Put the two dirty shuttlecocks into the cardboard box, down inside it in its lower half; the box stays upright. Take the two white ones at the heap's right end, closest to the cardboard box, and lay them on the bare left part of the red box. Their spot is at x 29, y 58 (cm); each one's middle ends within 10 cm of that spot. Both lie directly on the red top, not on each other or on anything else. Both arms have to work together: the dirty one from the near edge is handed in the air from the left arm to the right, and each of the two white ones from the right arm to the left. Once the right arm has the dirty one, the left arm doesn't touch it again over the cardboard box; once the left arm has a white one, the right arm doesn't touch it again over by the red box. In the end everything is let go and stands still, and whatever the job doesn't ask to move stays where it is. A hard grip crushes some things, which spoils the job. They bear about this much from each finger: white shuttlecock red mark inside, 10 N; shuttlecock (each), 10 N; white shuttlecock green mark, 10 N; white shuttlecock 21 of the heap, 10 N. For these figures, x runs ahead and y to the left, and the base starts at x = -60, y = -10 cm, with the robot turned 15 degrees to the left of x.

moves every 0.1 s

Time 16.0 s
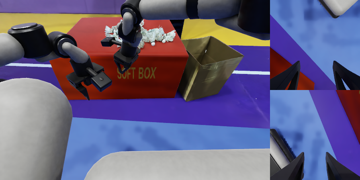C547 R487592366477596513545499589034e549513306 L463592331510599491433500426051e406531260

B518494499
B518495499
B519495499
B519495498
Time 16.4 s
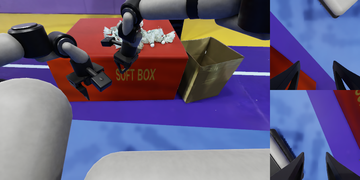C546 R489589367477596513545499589034e551510306 L465590331510599491433500426051e408528261

B519494498
B518494498
B518494499
B518494499
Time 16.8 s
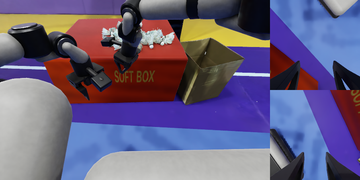C546 R486589366477596513545499589034e549510305 L463590330510599491433500426051e407528259

B518494498
B518494498
B518495498
B518495498
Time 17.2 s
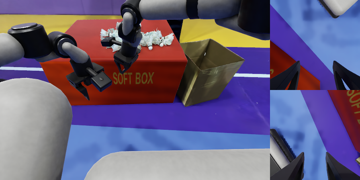C546 R489590367477596513545499589034e551510306 L465590331510599491433500426051e408528260

B518495498
B518494499
B519494499
B519494498
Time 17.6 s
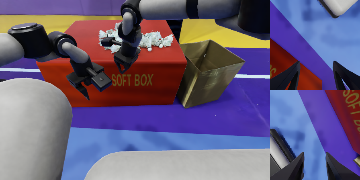C546 R487589367477596513547499588034e549510305 L463589332510599491432500427051e405528262

B519494498
B518495498
B518495498
B518495499
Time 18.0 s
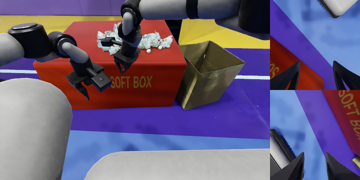C546 R489590361477596513545499589034e552511300 L465590326510599491433500426051e409529255

B518494499
B518494498
B518494498
B518494498
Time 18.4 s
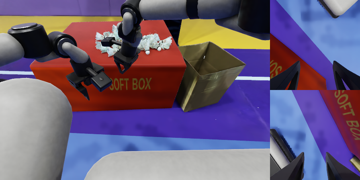C546 R488588362477596513545499589034e551509301 L464589327510599491432500426051e407527256

B519494499
B519494499
B519495498
B518495498
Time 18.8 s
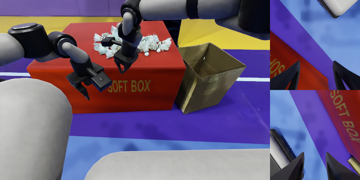C546 R490593370477596513545499589034e553514309 L466593334510599491433500426051e410532263

B518495498
B518494499
B518494499
B518494498
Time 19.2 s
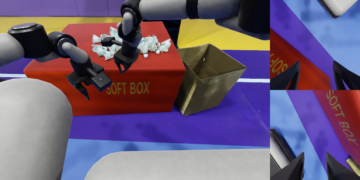C546 R486591369477596513545499589034e549512308 L462591333510599491433500426051e406530263

B518494498
B518495498
B518495498
B519495499
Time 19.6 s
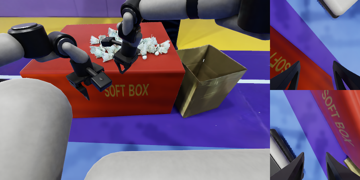C546 R489589367477596513545499589034e552510306 L465590331510599491433500426051e409528260

B519494499
B519494498
B518494498
B518494498
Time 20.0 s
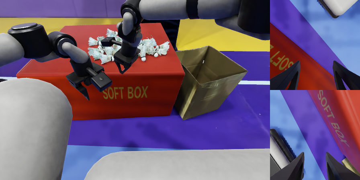C546 R488591366477596513545499589034e551512306 L465591330510599491433500426051e409530259

B518495499
B518495499
B518495498
B518494498
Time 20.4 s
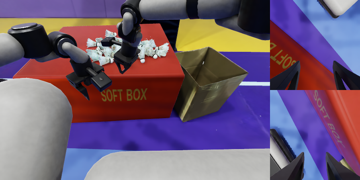C546 R488592365477596513545499589034e551512304 L465592329510599491433500426051e408530259

B518494498
B518494498
B519494499
B519494499
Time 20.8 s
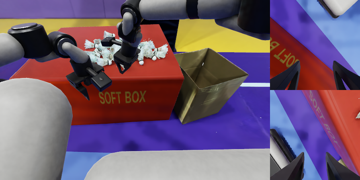C546 R485595365477596513546499589034e547515304 L461595330510599491432500427051e404533260

B519494498
B518495498
B518495498
B518495499
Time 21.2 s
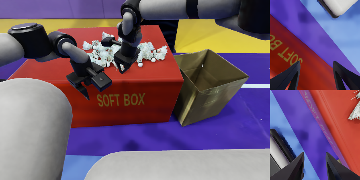C546 R486591367477596513544499590034e549512307 L462591332510599491433500425051e407530260

B518494498
B518494498
B518494498
B518494498
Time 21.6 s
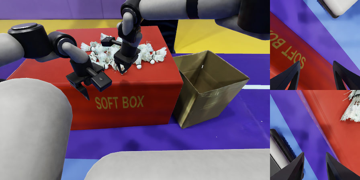C547 R485588366477596513545499589034e548509306 L461588330510599491433500426051e405527259

B518495499
B519495499
B519495498
B519494498
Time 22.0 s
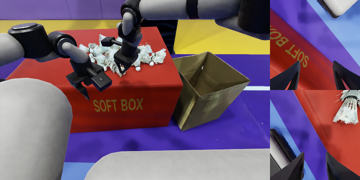C546 R489590365477596513545499590034e552510305 L465590329510599491433500426051e409528258

B518494498
B518494499
B518494499
B518495499
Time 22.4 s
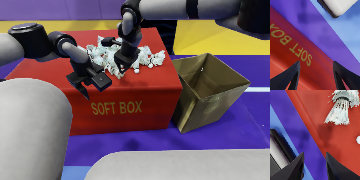C546 R485590366477596513545499589034e548510305 L461590330510599491433500426051e405528260

B518495498
B518495498
B518494498
B519494498
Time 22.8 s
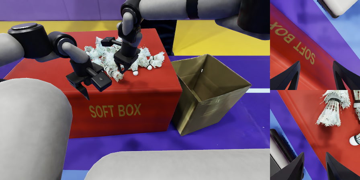C546 R486591367477596513544499590034e549511306 L462591331510599491433500425051e406529260

B519494499
B519494499
B518494498
B518495498
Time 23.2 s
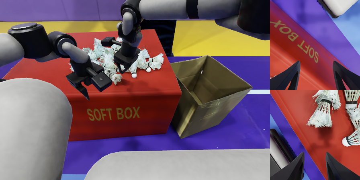C547 R489591366477596513544499590034e552511307 L465591331510599491434500425051e409529259

B518495498
B518495498
B518494499
B518494499
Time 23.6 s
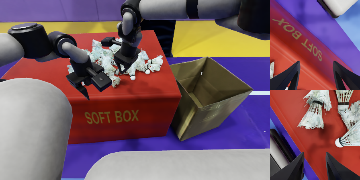C546 R487589367477596513544499590034e550510307 L463590331510599491433500425051e407528260

B518494498
B519494498
B519495498
B519495499
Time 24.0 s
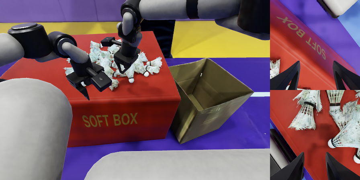C547 R486592365477596513546499589034e549512304 L462592329510599491432500426051e405530259

B519495499
B518494498
B518494498
B518494498
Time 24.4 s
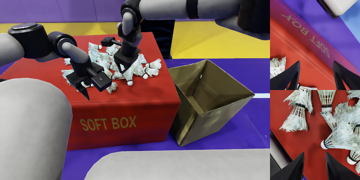C546 R488592367477596513545499589034e550512306 L464592331510599491433500426051e407530260

B518494498
B518495499
B518495499
B518495498
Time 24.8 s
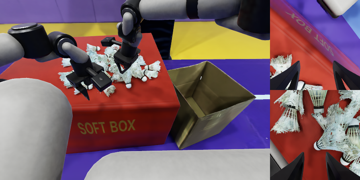C546 R490589364477596513545499589034e553510304 L466589329510599491433500426051e410528258

B518494498
B519494498
B519494498
B519494498
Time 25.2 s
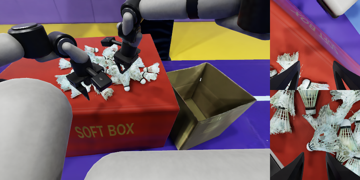C547 R484594362477596512543499590034e548515302 L461594326511599491434500425051e406533254

B519494499
B518495499
B518495498
B518495498
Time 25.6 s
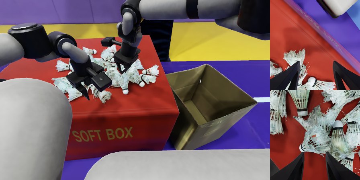C546 R487593370477596513545499589034e549513310 L463593335510599491433500426051e406531264

B518494498
B518494499
B518494499
B514496499
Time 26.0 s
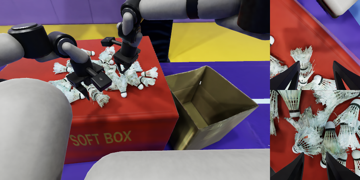C546 R488589366477596513546499589034e550510304 L464590330510599491432500426051e407528260

B509497499
hold
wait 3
B505499500
B510499500
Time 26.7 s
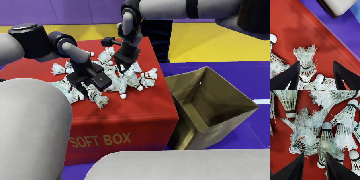C546 R488591365477596513545499589034e551511305 L464591330510599491433500426051e408529259

B514498500
B516498500
B517498500
B517498500
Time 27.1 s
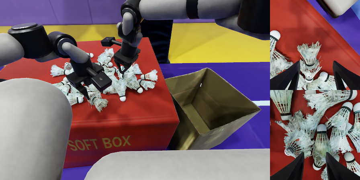C546 R488590363477596513546499589034e550511302 L463590327510599491432500426051e406529257

B517498500
B517498500
B517498500
B513498500
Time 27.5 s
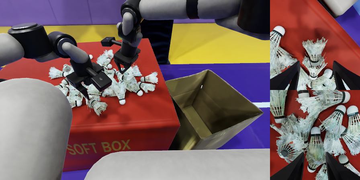C546 R487590365477596513545499589034e549511304 L463591329510599491433500426051e406529258

B508498500
hold
hold
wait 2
R497511500500498500500 L500511500
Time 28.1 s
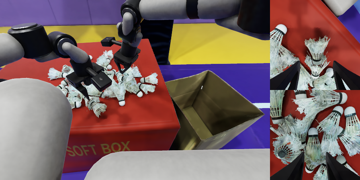C546 R487592366477596513546499589034e548513305 L462592330510599491432500427051e405531260

R495522500500496500500 L501521500
R493531499499496500500 L502530498
R490535497498497500500 L503531497499500500500
R489532499 L504529497
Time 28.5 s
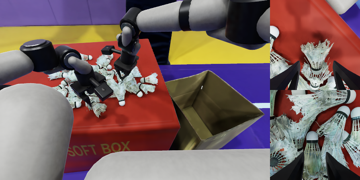C546 R485602366478597512543498590034e546518306 L462602330509599491431500427051e405537261

R490528499 L505525497e502509503
R493520500 L503518497e502500502
R494517500 L500508505
R495515501 L499505509504499500500
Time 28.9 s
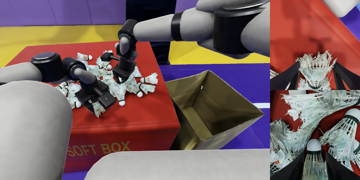C546 R483609367477597511542499591034e543523308 L464610328509599489431499428051e405540261

R495515500 L501510503
R495512500 L500510501
R496508499 L500506501e502497503
R497507499 L501506501e502495503
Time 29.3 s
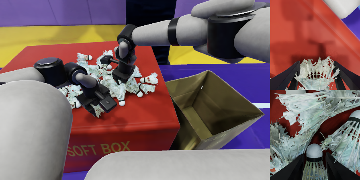C546 R482612367477597511542499591034e542525308 L464614326510599488431498427051e406541262

R497509500 L499503505
R496511500 L500502506
R496508499 L500504502
R496506499 L501504501
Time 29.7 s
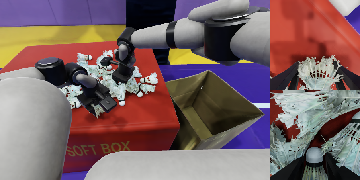C546 R482615367477597511542499591034e541527308 L464614328510599490431500427051e406540262

R497506500 L501505501
R498506500 L501505501e502496503
R498504499 L500503501e502495503
R498503499 L499497506
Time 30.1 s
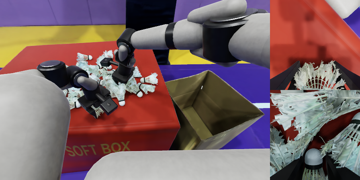C546 R482615367478597512543499590034e541527308 L465616327510599489432499427051e406540262

R498502499 L499498504
R498502499 L500500502
R498502499
R498502499
R499502499
R499502499
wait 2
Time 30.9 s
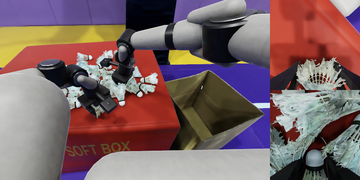C546 R481616367477597511542499591034e541527308 L464615328510599490432500427051e406540263

hold
hold
R500501500500500500490 L500500500500500500482
R500501500500500500490 L500500500500500500482
R500501500500500500495 L500501500500500500492
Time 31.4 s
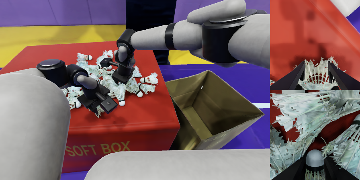C546 R481616367477597511542499591026e541527308 L464615328510599490432500427035e406540263

hold
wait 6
R498495502 L504498496
R495489503 L508496493
R494481502 L511490490
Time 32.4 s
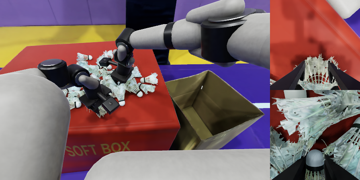C546 R480614367477597511542499591026e540526308 L467614327510599491432500427035e406539262

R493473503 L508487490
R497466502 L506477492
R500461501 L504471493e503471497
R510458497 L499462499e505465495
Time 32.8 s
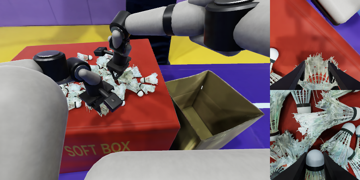C546 R478601367477597511540499592026e540519306 L470605323511599489432500427035e407531261

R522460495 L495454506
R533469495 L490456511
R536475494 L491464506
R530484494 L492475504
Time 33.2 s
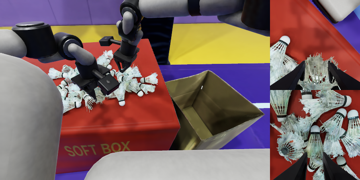C546 R487589364476596511540500591024e549510303 L468589326511599491432501426035e408522259

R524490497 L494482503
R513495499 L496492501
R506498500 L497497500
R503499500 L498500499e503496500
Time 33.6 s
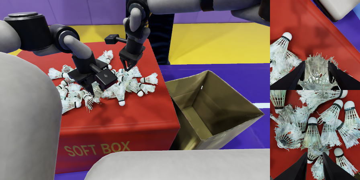C546 R492588364477597511541499591024e553508302 L467586327511599491433500426035e408520258

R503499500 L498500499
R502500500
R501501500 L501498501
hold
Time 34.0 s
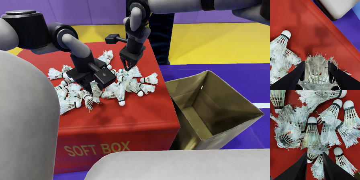C546 R492587364477597511542499591024e554508302 L466585327510599491432500426035e409518258

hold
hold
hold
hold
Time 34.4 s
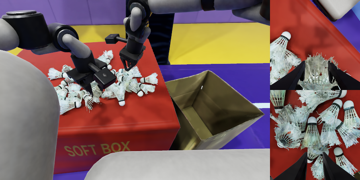C546 R492587364477597511542499591024e553508302 L466585326510599490432500427035e409518258

hold
hold
R493513502500500500508
R485525504500499500508
R478532502500498501505
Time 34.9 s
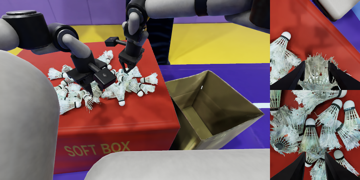C546 R490593365477597511542499591031e551511304 L466585326510599490432500427035e409518258

R475532501
R481523502
R487516501
R492508501
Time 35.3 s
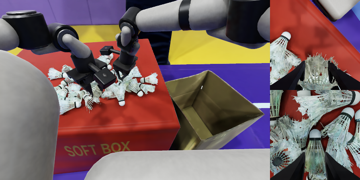C546 R484600365477597511542500591031e546517306 L466585326510599490432500427035e409518258

R496503502
R497502501
R497501501
R497502501
R496502501
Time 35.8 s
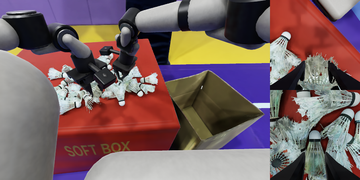C546 R484601365476597511541499591031e546517306 L466585326510599490432500427035e409518258

R497502500
R498501500
hold
hold
R498504500
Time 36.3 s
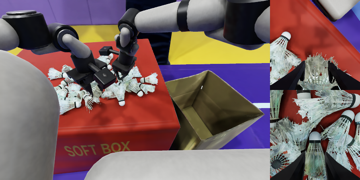C546 R483601365476596511541499591031e546518306 L466585326510599490432500427035e409518258

R498507501
R498508501
R499508501
R498508501
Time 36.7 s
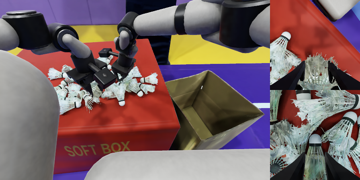C546 R482603366476596511541500591031e545519307 L466585326510599490432500427035e409518258

R498508501
R499507501
R499507501
R499507502
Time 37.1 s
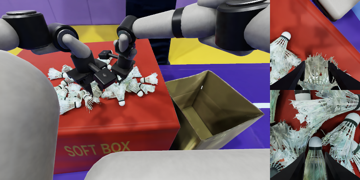C546 R482606366476596511541500591031e544521307 L466585326510599490432500427035e409518258

R498508501
R498509501
R499509501
R499508501
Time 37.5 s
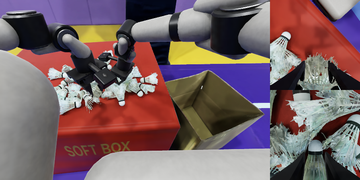C546 R481609366476596511541500591031e542523307 L466585326510599490432500427035e409518258

R499506501
R499506501
R499507501
R499509501
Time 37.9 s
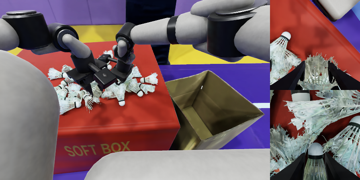C546 R480611367476596511541500591031e542524308 L466585326510599490432500427035e409518258

R499509501
R499508501
R499508501
R498508501
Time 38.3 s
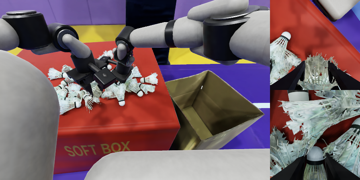C546 R480614367476596511541499591031e540526308 L466585326510599490432500427035e409518258

R498507501
R499506500
R499505500
R500504500
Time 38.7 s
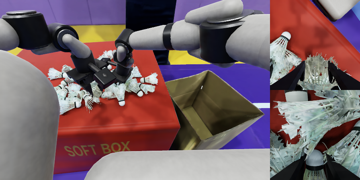C546 R479616368476596512541499591031e539528308 L466585326510599490432500427035e409518258

hold
hold
hold
R500501500500501499493
R500501500500501499493
